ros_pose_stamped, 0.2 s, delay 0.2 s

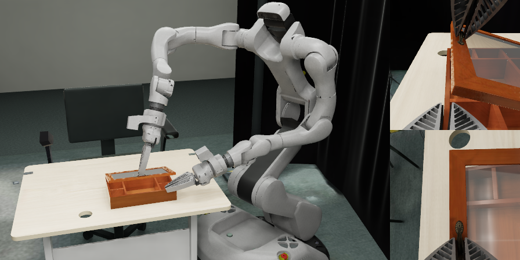R 633 -91 130, 40 13 -91, -40 -87 -30, 6. L 551 -28 56, 85 -39 -34, -42 -91 0, 7. Base. Camera 1452 1184 847, -61 -71 -34, -76 65 0
right_pose: {position: {x: 0.6327, y: -0.0914, z: 0.1298}, orientation: {x: -0.948, y: 0.232, z: -0.184, w: 0.113}}
right_gripper: {position: 0.0062}
left_pose: {position: {x: 0.5506, y: -0.0278, z: 0.0561}, orientation: {x: 0.801, y: -0.174, z: 0.559, w: 0.122}}
left_gripper: {position: 0.0072}
base: {forward: 0.0000, left: 0.0000, turn_left: 0.000}

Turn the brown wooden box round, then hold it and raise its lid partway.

right_pose: {position: {x: 0.6240, y: -0.1112, z: 0.1695}, orientation: {x: -0.921, y: 0.241, z: -0.205, w: 0.228}}
right_gripper: {position: 0.0000}
left_pose: {position: {x: 0.5511, y: -0.0269, z: 0.0564}, orientation: {x: 0.801, y: -0.173, z: 0.560, w: 0.121}}
left_gripper: {position: 0.0000}
